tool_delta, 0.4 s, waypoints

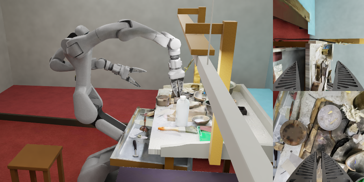R 271 645 1707, 14 99 -1, 97 -13 19, 13. L 45 644 2029, 93 34 -10, 34 -94 -3, 119. Camera 938, 0 34 94, 100 0 0

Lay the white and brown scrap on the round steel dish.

R441477511501479440502
